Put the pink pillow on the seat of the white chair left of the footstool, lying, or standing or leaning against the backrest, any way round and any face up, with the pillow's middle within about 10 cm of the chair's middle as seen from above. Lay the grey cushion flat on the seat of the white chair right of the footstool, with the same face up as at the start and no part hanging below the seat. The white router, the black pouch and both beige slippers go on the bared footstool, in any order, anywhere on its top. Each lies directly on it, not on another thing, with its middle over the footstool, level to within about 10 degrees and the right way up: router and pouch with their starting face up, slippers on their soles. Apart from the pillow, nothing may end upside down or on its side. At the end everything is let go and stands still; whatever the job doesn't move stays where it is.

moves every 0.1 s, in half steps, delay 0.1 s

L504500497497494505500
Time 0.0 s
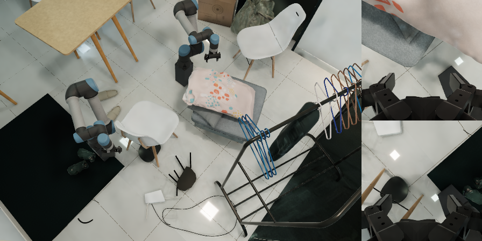C563 R368985419502600501401502487085 L567984643502600499401502486085

L508500497493490507500
L517500493487478517500
L523502490481470522500
L530502487475458531500
L534502484470452536500
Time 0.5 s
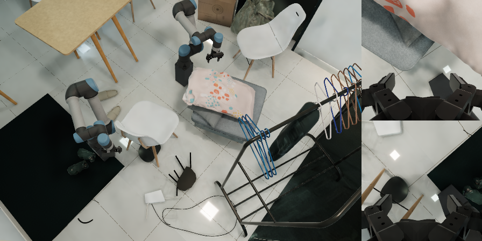C563 R368985419502600501401502487085 L570984641492599489405489472085

L538500483468448538500
L538500483468448538500
L538500483468450538500
L538502483468450538500
L538502483468450538500
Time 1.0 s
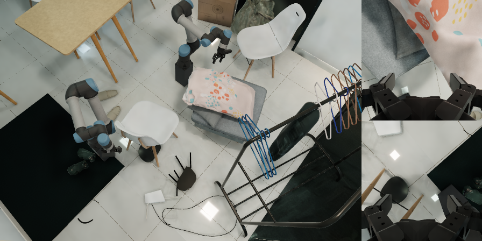C563 R368985419502600501401502487085 L579983637475587458429454446085

L538504483468448540500
L536504486470452538500
L534504486474456535500
L527504489479464528500
L523504492482468525500
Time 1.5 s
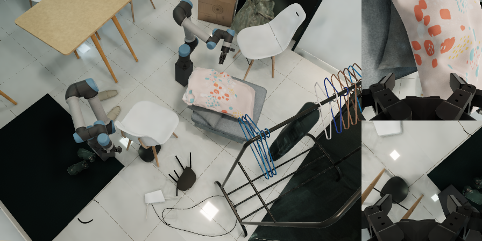C563 R368985419502600501401502487085 L587983633475567430468426441085

L513504496487478517500
L510504498490484514500
L504506499495494507500
L502506500
L498506500
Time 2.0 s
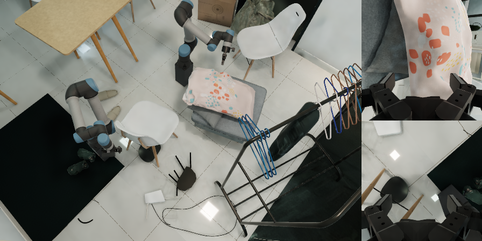C563 R368985419502600501401502487085 L590982632479557421484418445085

L498504500
L498504502
L498504502
L498504500
hold
hold
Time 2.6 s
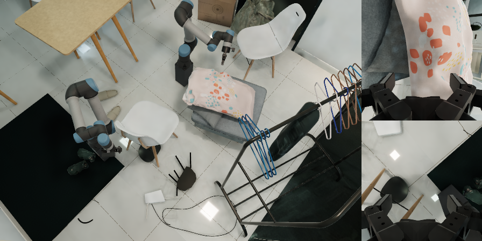C563 R368985419502600501401502487085 L590983632478557421485418445085

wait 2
L496508489
L492516479
L484532452500504500500
L478544435502508500500
L474550423502508500500
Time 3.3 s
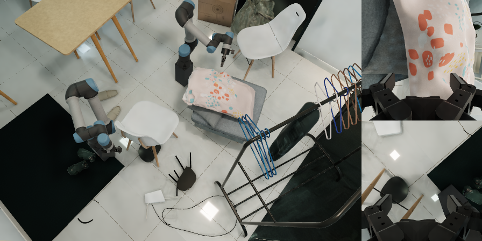C563 R368985419502600501401502487085 L588987627477557421484418445085

L475550427
L479544441
L483538450
L490526465
L491522471
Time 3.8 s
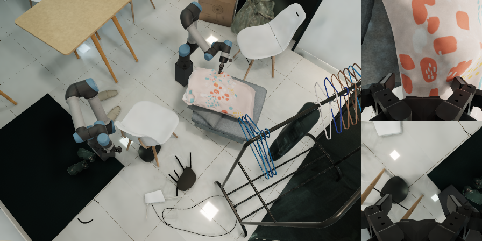C563 R368985419502600501401502487085 L583996613475558422483418445085

L495512485
L497506492
hold
hold
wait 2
L500500500500502500460
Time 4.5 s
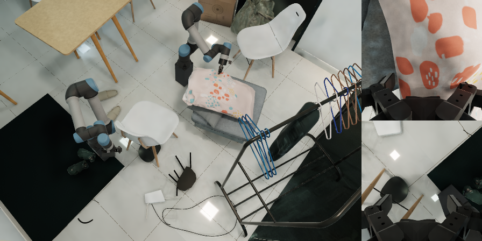C563 R368985419502600501401502487085 L582998610475558422483418445085

L500500500500502500460
L500500500500500500460
L502500500500500500460
L502500500500500500460
L500498500500500500460
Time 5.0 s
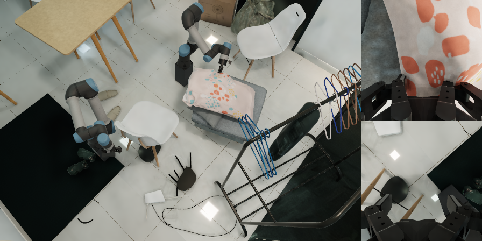C563 R368985419502600501401502487085 L582999610475558423482419445034

L500498500498500500473
L500498500498500500483
L500500500500500500484
L500498500500500500484
hold
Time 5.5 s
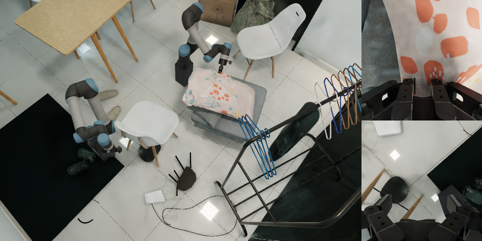C563 R368985419502600501401502487085 L582999610475558422483418445015

hold
hold
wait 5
L500488498
L500476498
L499448494
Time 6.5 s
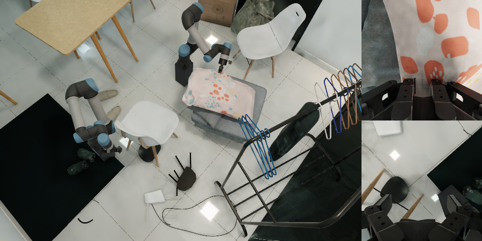C563 R368985419502600501401502487085 L582997610474557422483418445015

L499428492
L495396481
L493382473
L489372461
L486374456
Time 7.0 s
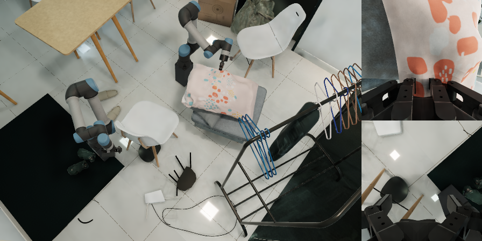C563 R368985419502600501401502487085 L582978606474557422483418445015

L483376448
L482376446
L484376446
L482374446
L483374450
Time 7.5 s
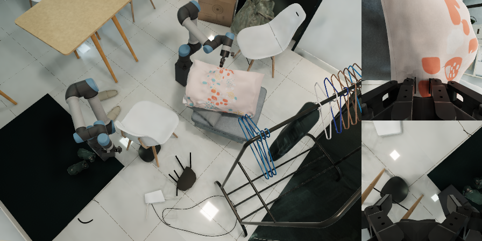C563 R368985419502600501401502487085 L579951594474558422483418445016

L484378452
L488390457
L489400459
L491420469
L491432473
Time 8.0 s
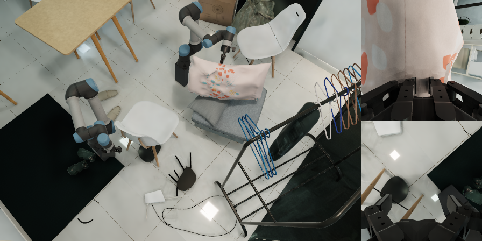C563 R368985419502600501401502487085 L576925584475557422482418445015

L495454483
L498466486
L499484494
L499492496
hold
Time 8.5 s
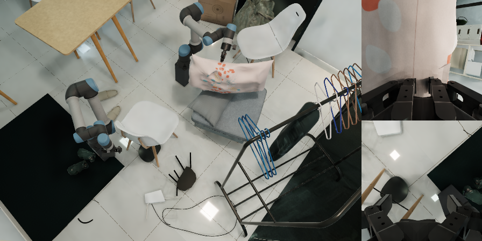C563 R368985419502600501401502487085 L575917581475557422482418445015

hold
hold
hold
hold
hold
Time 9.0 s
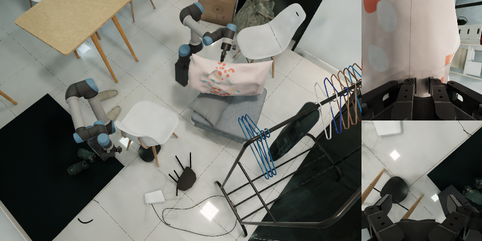C563 R368985419502600501401502487085 L575917581475557422482418445015

hold
hold
hold
hold
hold
